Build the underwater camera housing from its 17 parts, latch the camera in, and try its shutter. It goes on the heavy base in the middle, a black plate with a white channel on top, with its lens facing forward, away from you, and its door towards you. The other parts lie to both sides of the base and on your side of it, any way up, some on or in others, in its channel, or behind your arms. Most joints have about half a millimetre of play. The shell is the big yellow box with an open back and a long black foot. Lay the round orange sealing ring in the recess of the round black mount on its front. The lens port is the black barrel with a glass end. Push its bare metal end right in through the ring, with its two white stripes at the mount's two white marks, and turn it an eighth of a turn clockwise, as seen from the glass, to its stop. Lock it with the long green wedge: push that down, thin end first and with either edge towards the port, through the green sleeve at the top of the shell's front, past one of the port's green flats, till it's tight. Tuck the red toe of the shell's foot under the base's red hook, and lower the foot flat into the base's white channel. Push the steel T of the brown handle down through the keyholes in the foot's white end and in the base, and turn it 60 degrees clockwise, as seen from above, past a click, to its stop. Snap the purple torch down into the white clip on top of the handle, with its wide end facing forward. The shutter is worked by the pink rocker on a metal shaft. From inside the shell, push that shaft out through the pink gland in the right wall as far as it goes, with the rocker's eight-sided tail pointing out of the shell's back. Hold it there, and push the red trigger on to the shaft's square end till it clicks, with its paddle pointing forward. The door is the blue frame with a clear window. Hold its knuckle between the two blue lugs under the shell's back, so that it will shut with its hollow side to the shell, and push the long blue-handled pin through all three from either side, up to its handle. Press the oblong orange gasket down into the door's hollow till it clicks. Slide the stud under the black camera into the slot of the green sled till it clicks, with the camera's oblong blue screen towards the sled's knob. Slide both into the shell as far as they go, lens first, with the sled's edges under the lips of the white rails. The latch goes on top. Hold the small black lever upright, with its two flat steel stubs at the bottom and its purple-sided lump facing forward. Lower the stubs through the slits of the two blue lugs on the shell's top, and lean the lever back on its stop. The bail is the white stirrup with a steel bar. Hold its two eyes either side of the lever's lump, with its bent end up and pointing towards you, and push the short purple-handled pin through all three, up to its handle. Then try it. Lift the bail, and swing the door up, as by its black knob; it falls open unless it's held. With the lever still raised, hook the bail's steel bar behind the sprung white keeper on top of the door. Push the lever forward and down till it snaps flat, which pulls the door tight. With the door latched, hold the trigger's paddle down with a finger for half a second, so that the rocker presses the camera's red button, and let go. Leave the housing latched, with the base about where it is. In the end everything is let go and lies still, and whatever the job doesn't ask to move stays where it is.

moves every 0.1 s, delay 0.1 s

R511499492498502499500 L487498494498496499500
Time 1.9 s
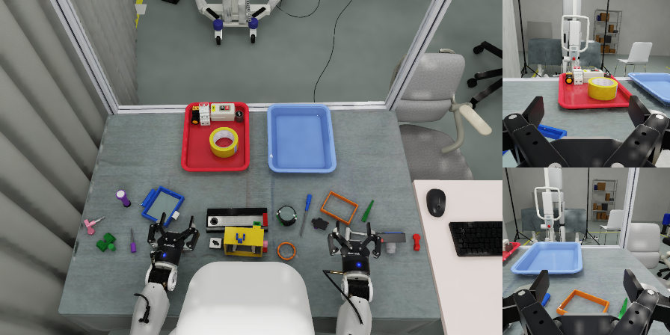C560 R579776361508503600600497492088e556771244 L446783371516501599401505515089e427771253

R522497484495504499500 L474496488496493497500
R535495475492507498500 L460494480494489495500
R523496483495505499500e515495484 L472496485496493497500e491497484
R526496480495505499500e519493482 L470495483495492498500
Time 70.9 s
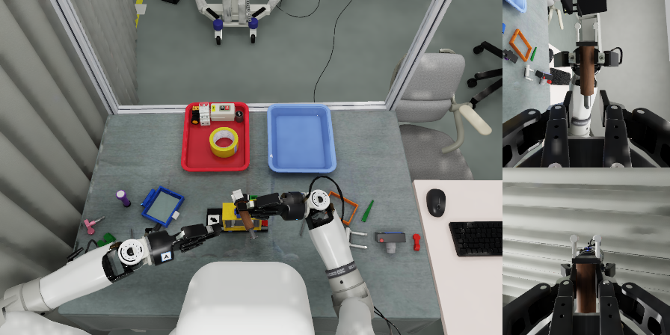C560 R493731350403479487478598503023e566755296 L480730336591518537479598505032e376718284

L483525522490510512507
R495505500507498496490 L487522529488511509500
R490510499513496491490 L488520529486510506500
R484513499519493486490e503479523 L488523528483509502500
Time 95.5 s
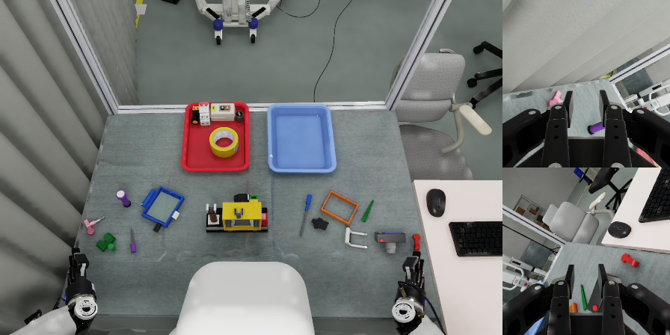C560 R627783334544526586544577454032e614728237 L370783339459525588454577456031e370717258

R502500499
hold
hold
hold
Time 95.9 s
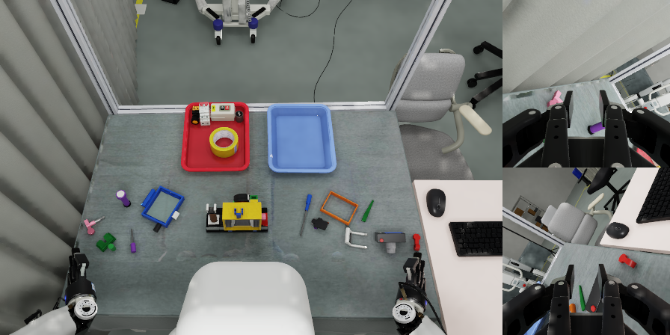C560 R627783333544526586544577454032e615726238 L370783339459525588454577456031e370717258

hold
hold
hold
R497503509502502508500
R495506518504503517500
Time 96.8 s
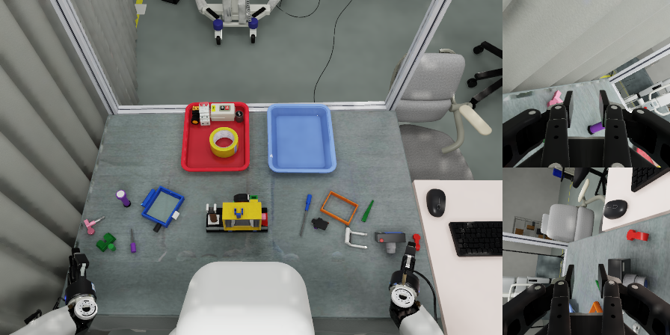C560 R624788344543533584505592461032e610737242 L370783339459525588454577456031e370717258

R485509532511515530500
R485511531510515530500
R485513530508515530500
R485514529507515530500
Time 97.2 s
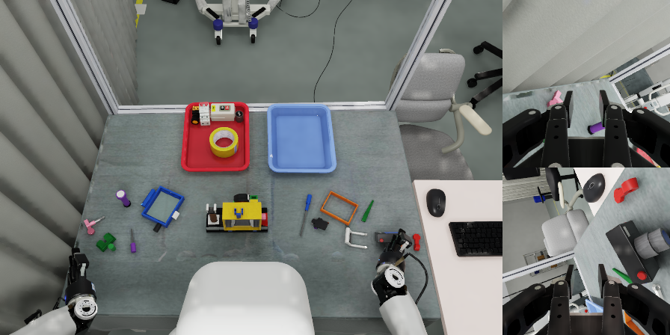C560 R619794357545541580457588479032e600751251 L370783339459525588454577456031e370717258

R484516528506515531500
R483518526505515531500
R483518524504514530500
R483519523503514531500
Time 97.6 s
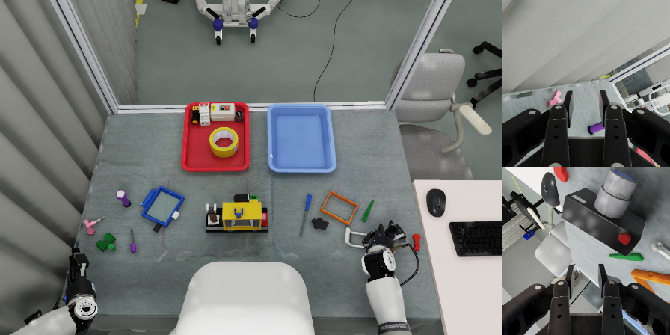C560 R613801367541554574421561500032e588759263 L370783339459525588454577456031e370717258

R483519520502516530500
R482519517501518529500
R480517513498521527500
R480514509495522526500
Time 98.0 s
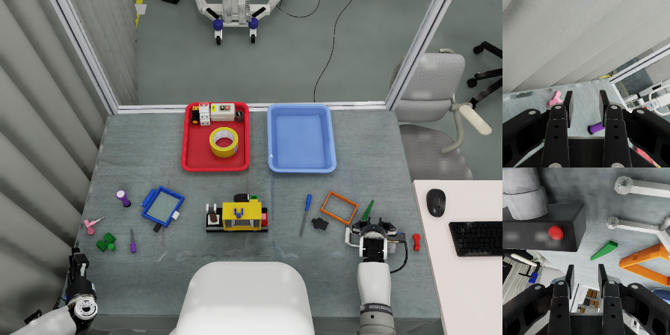C560 R607810374532569565405522524032e578762274 L370783339459525588454577456031e370717258

R483509507496517520500
R488506504497513513500
R493503501499507507500
R496500501500502502500
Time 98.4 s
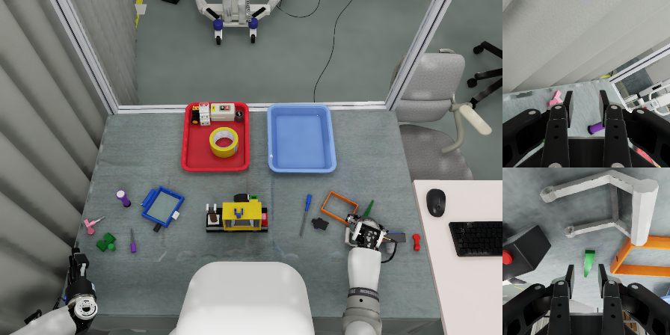C560 R602814376528580554411501545032e571761283 L370783339459525588454577456031e370717258

hold
hold
hold
hold
hold
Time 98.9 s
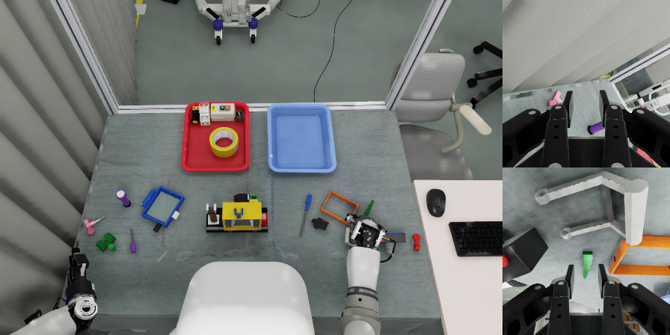C560 R601814376528580553411500546032e570761284 L370783339459525588454577456031e370717258

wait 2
R502507506
R504513511
R503513511
R503511509
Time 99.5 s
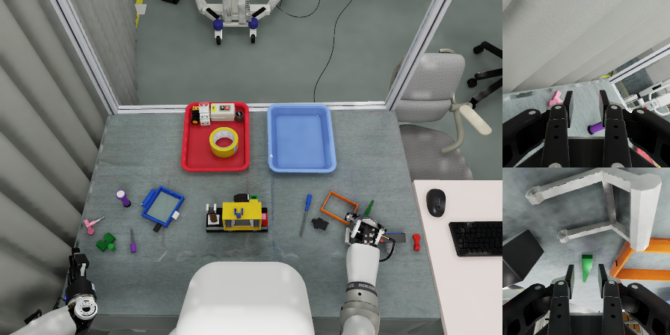C560 R602818378528580553411500546032e570759287 L370783339459525588454577456031e370717258

R502508506
R502505505
R501502503501500501468
R501500501501500501468
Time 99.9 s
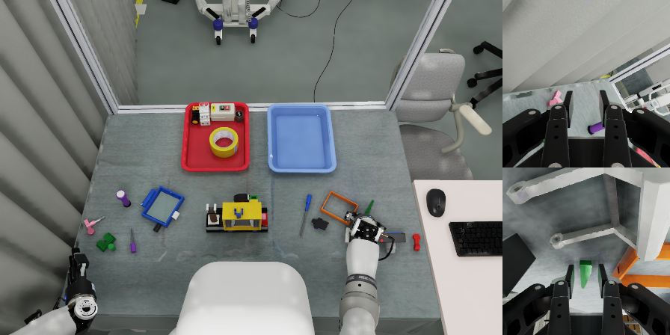C560 R603821380527580554411500546026e570756292 L370783339459525588454577456031e370717258

R501500500500500500481
R501500499500500500487
R501501499500500500487
R501501499500500500487
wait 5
R500496500
R500491500
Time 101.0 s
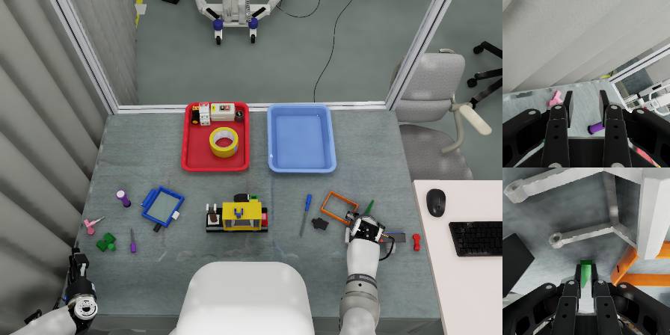C560 R603821381527580554411499546014e570757291 L370783339459525588454577456031e370717258

R501483500
R501477500
R493481506502490489490
R484488512505480479490
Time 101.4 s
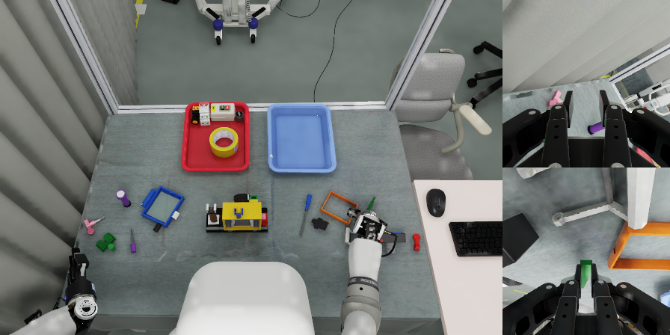C560 R603813381528579555410501543013e571758289 L370783339459525588454577456031e370717258

R476493511505476476490
R476492511504476476490
R475491511504476477490
R475489511504476477490
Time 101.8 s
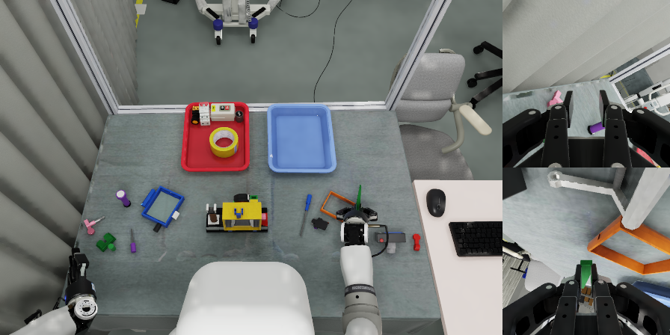C560 R594809387531564571406532513013e572760285 L370783339459525588454577456031e370717258

R474490509503476477490
R473489509503475477490
R473488508503475477490
R474488508503475477490
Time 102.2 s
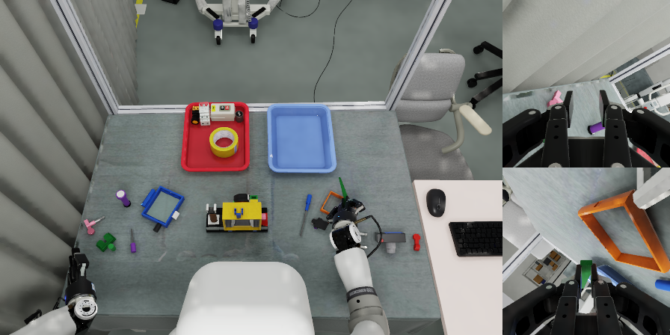C560 R583804391522551583424562483013e576759283 L370783339459525588454577456031e370717258

R473486508503475478490
R473484509503475478490
R472483509502475477490
R472482508501475476490
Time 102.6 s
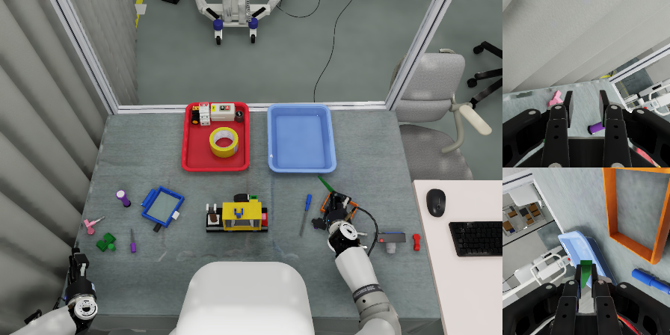C560 R572799394505544590459583462013e581756284 L370783339459525588454577456031e370717258

R471480508501475476490
R471480507501475476490
R469478507501476476490
R468477506500477476490
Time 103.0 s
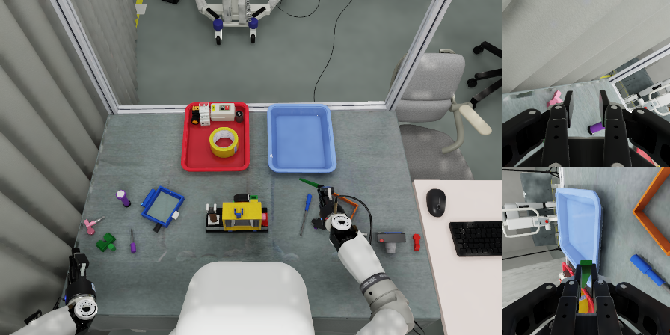C560 R559793396487546588507589455013e586749290 L370783339459525588454577456031e370717258

R466475505500478475490
R466473504501478474490
R463472501501479473490
R462471500501481472490
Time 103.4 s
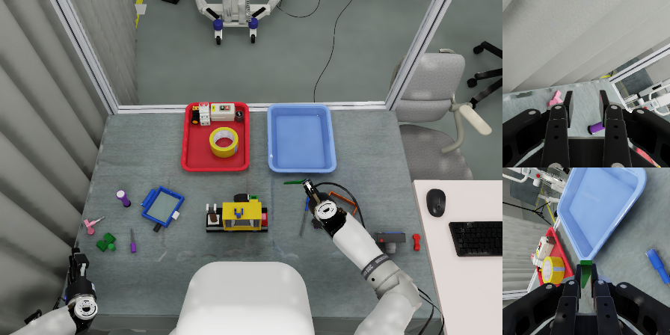C560 R546785397479555581553576462013e588740299 L370783339459525588454577456031e370717258

R456468496501482472490
R453467494503483471490
R451468490504485472490
R453470487505487474490
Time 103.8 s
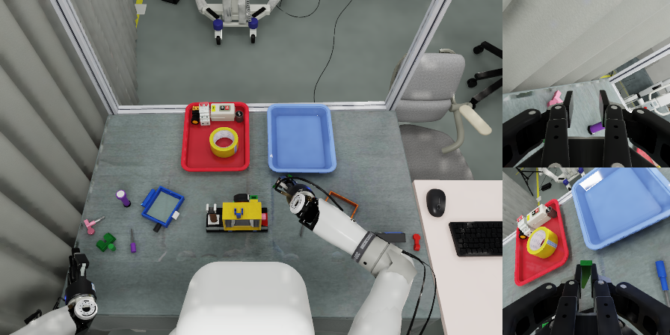C560 R530774395486564576587544479013e583728310 L370783339459525588454577456031e370717258

R460477488505490480490
R470480491505492484490
R472482490505493484490
R470485485505493484490
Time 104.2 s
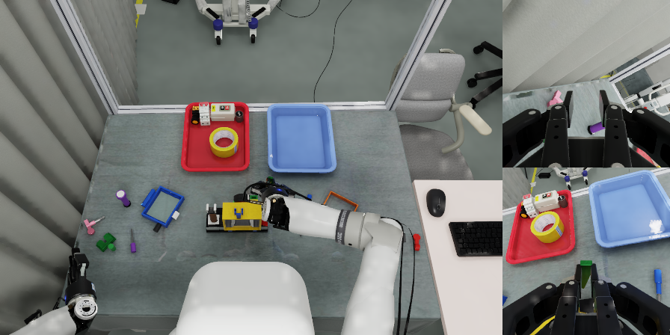C560 R516768389495564577598518491013e572710322 L370783339459525588454577456031e370717258

R473487485505493486490
R477492486504494489490
R487496493502497494490
R494497498e491491501
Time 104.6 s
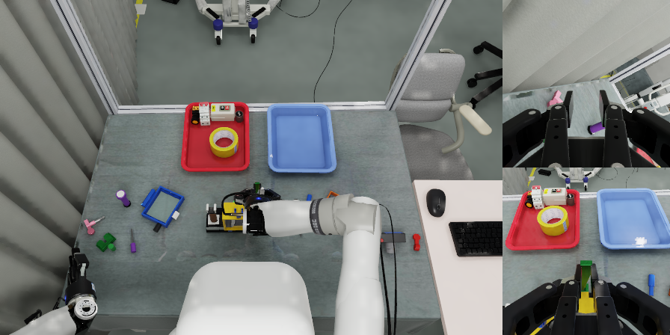C560 R506765383500561579600501499013e558697327 L370783339459525588454577456031e370717258

R500498501
R498497502
R498498501
hold
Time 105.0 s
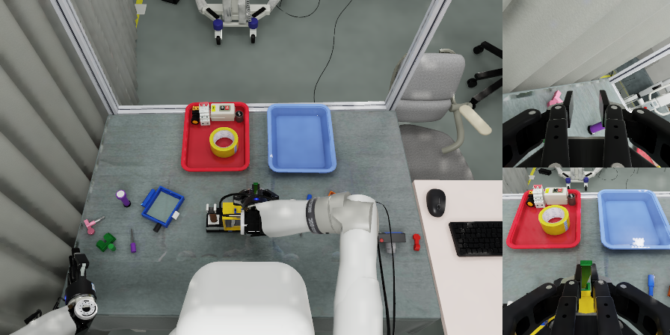C560 R506764383501561579600500499013e556695327 L370783339459525588454577456031e370717258

hold
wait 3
Re503504500
hold
R501502499
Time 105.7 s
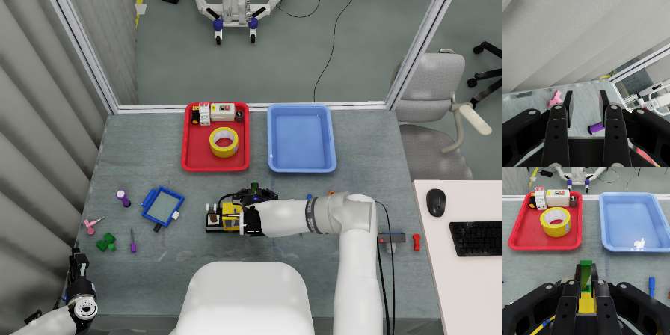C560 R505763383500560580600500500013e556696327 L370783339459525588454577456031e370717258

R502501500
hold
hold
hold
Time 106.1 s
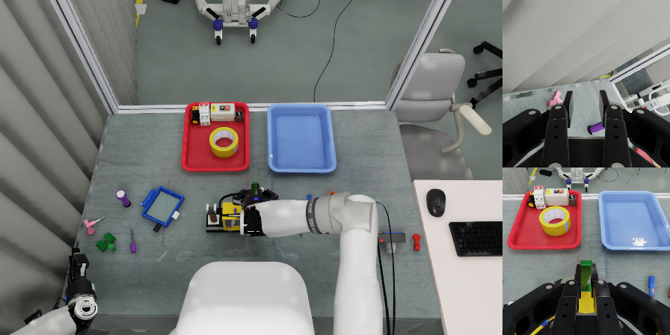C560 R506764383501561580600500499013e556696327 L370783339459525588454577456031e370717258

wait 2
R500503500
R500505500499499500490
R500505500e492490500
R500504501e489487501
R499502501
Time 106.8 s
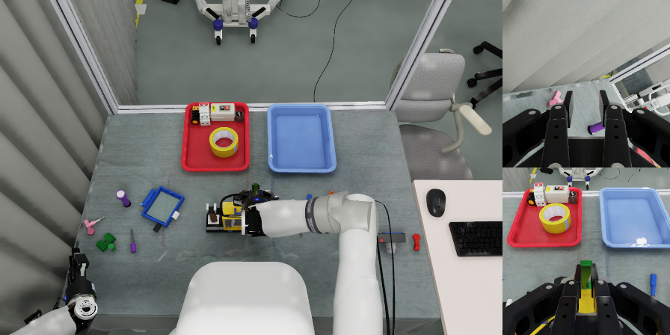C560 R506766383500562579600501500013e555695327 L370783339459525588454577456031e370717258

R499503500
R499503500
R499504500e486487500
R499506499e483486500
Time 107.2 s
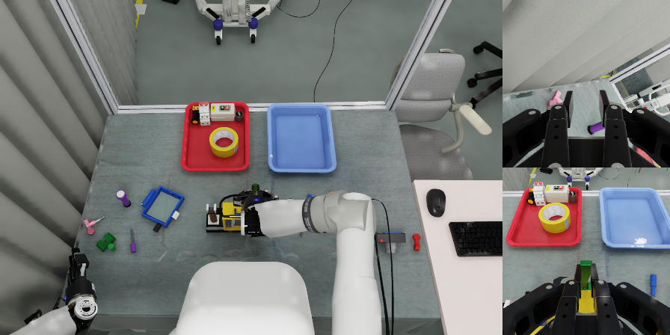C560 R506767383500562579600501500013e553693327 L370783339459525588454577456031e370717258

R498502501
R499504500
R499506500
R499508500e490498500
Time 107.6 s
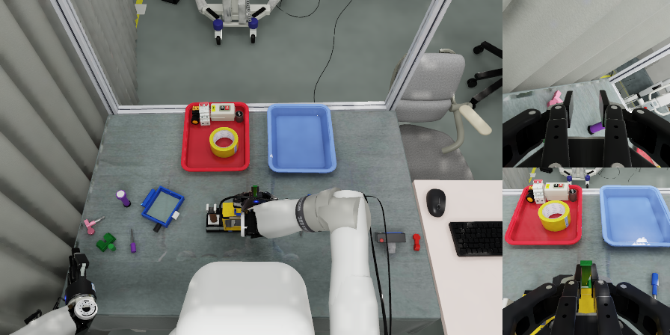C560 R506769383500561579600500500014e549691327 L370783339459525588454577456031e370717258

R499507500e489496499
R499504500
R499505500
R499506500
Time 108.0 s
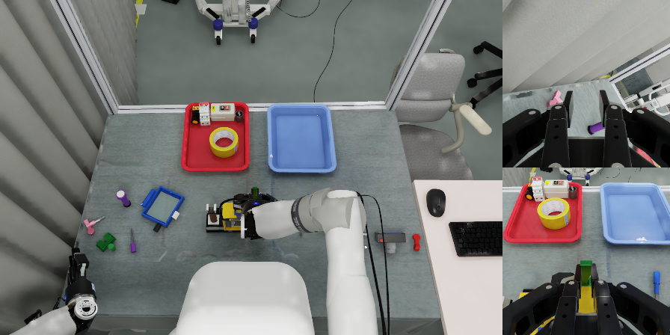C560 R506772383500561579600500500014e547691327 L370783339459525588454577456031e370717258

R499507500
R499507500
R499506500
R499505500
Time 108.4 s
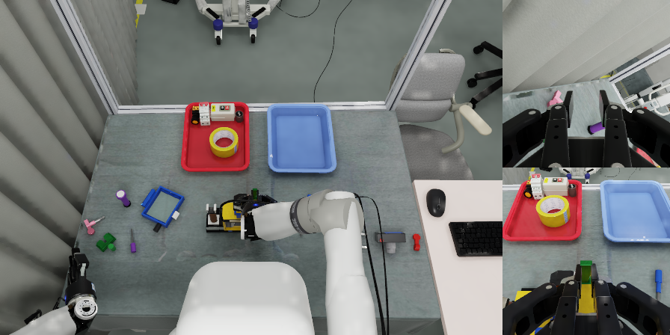C560 R505774383500562579600500500014e546693327 L370783339459525588454577456031e370717258

R499504500
R499504500
R499504500
R499504500
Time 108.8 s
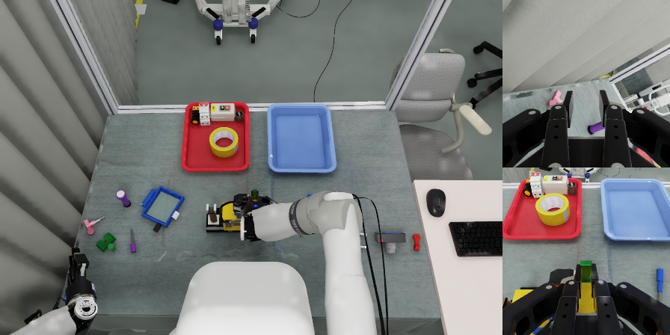C560 R505776383500562579600500500014e546694327 L370783339459525588454577456031e370717258

R499504500
R499505500
R499506500
R499506500
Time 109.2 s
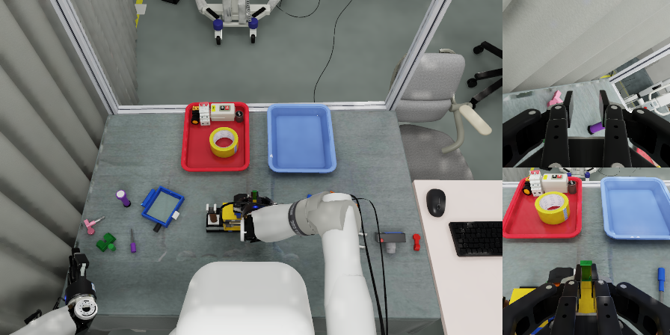C560 R505778383500562579600500500014e545696327 L370783339459525588454577456031e370717258

R499506500
R499507500
R499506500
R500506500
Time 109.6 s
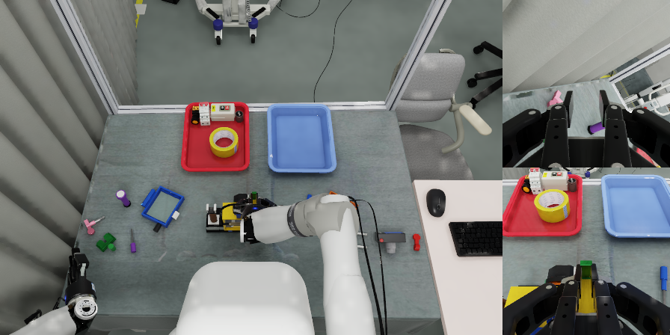C560 R505780383500561579600500500014e545698327 L370783339459525588454577456031e370717258

R500506500
R500506500
R500506499
R500506499
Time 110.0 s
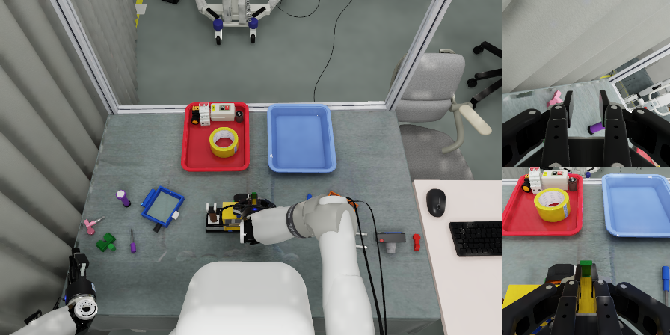C560 R505782383500561579600500500013e544699327 L370783339459525588454577456031e370717258

R500500500
R500500500
hold
hold
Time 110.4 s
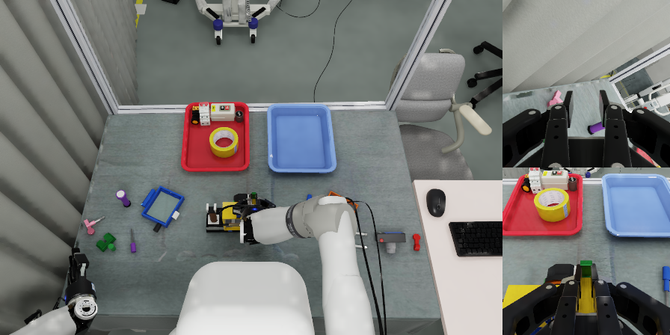C560 R505782383500561579600500500013e544700327 L370783339459525588454577456031e370717258

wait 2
R500503499
R501504498
R501505497
R501506497
R501507497
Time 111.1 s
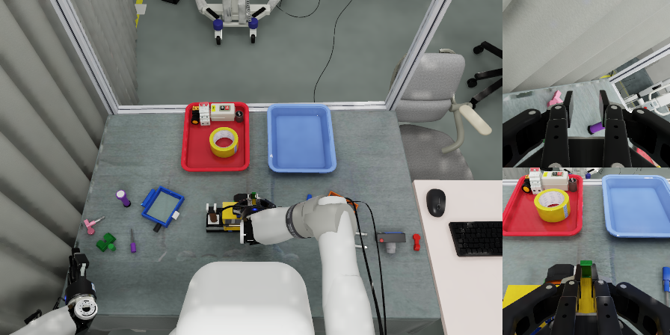C560 R505782383500560580600500500013e544700327 L370783339459525588454577456031e370717258

R501507496
R501507496
R501507496
R501507496
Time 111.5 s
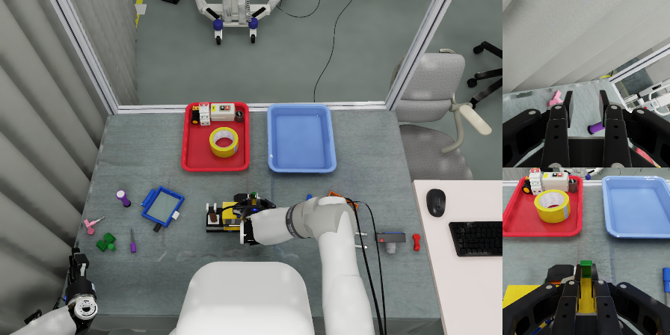C560 R505782383500560580600500500013e544700327 L370783339459525588454577456031e370717258

R501506496
R501506496
R500500500500500500490
hold
R500500499
R500499498
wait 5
R500500500500500500514
R500500500500500500509
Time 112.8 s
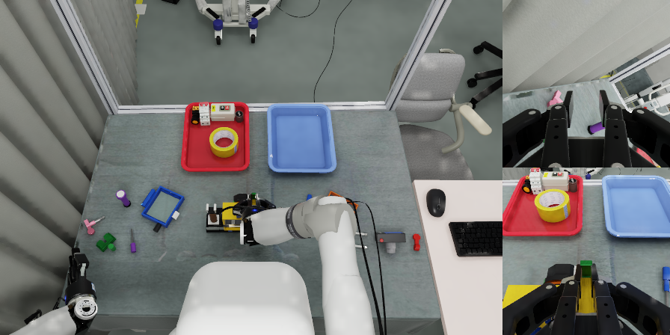C560 R505782383500560580600500500014e544700327 L370783339459525588454577456031e370717258

R500500500500500500506
hold
hold
hold
R500496498 L503504510502496492517
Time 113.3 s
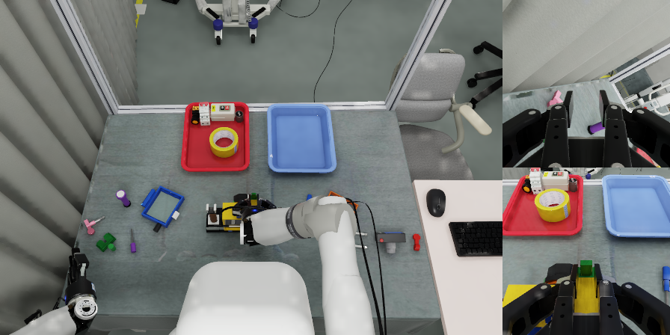C560 R505782383500560580600500500022e544699327 L370783339459525588454577456031e370717258

R501492495 L505508520503493484517
R500482493 L511509531505490475511
R500476491 L512510537507487470500
R499470493 L514510540508487469500
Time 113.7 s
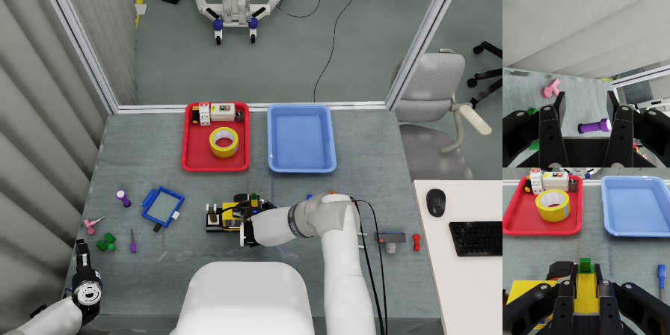C560 R505778380500561580600500500022e546696327 L372787347456535583483587455048e372723261

R500467494 L514510539508488468500
R523485495502504509500 L513509538508489468500
R547506496504508517500e551506497 L512509536508489468500
R563520492503512517500e558517494 L512508534508489468500
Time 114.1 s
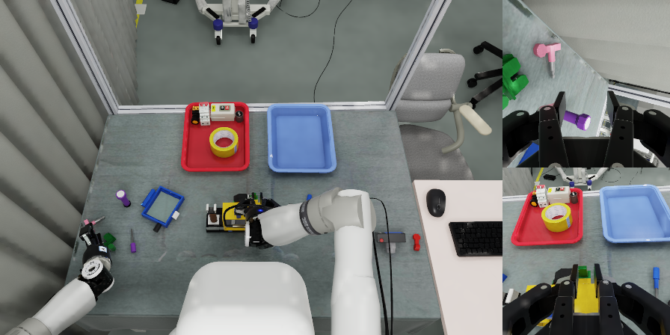C560 R510769377497558582600510497022e555690326 L378792362462547579533587464048e377733266

R562518489503513516500 L513508533508489468500
R561517486504514515500 L513508532509490468500
R562515485505515513500 L513508531509490468500
R560515482504514512500 L512508529509489468500
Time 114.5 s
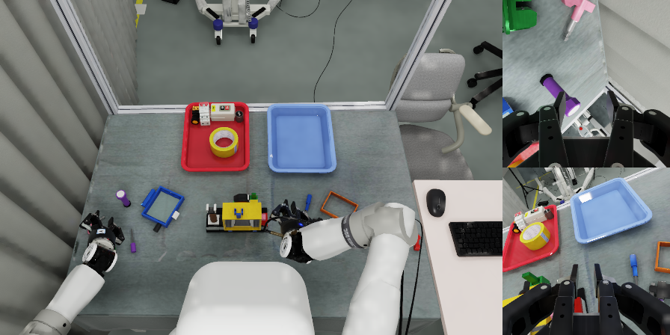C560 R535775373499550586592534481022e577698321 L382796374474555580575563481048e384742272

R561513481505515511500 L513507529510489468500
R561512480505515509500e545521469 L513508527509490468500
R560512479505514508500e543520465 L513507526509490468500
R560510478505515508500 L511504521508491475500
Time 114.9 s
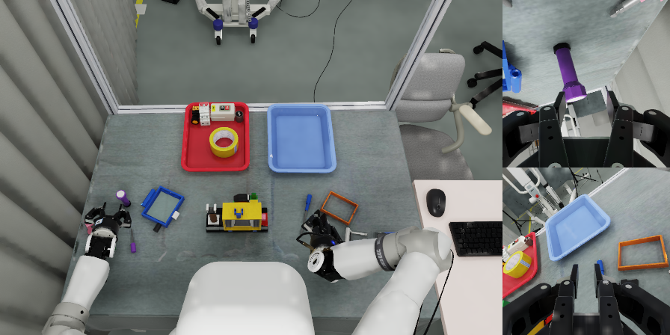C560 R559779365510543590581549468022e595705310 L387800385488554583598522500048e393749278

R559509477505514508500 L510503516506493482500
R560508476505513507500 L506502508503497491500
R560507476505513506500 L503500503501499497500
R559506475506513505500e524506460
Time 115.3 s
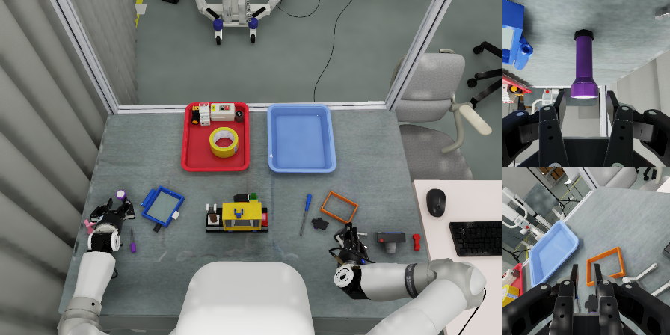C560 R582781356522537590567561459022e609710294 L390802390493551586600501508048e399752282

R559506474506512504500e521504461
R559506471505511505500
R558503471505511505500
R557502470505511504500
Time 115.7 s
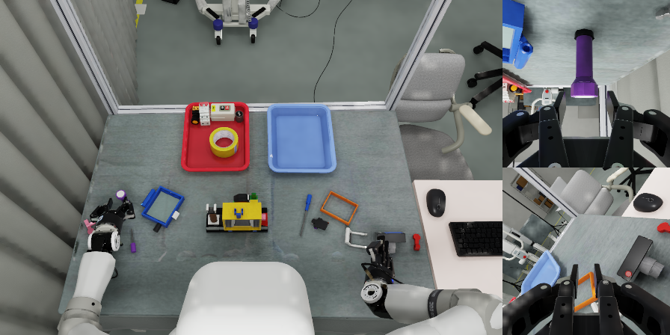C560 R605783346534530589554571455022e617710279 L390801390493551586600500508048e399752282

R555502469505510504500
R544501474503507503500e508497475
R533501480502505501500e506499479
R517501488502503500500
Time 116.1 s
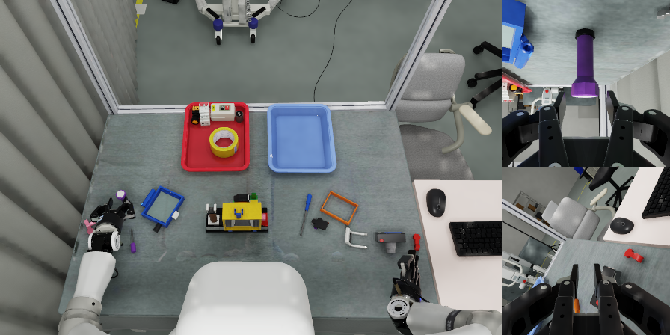C560 R625783335543526586545577454022e620708270 L390801390493550586600500509048e399752282

R505502495
hold
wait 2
L494497488501500505500
L488493476503500509500
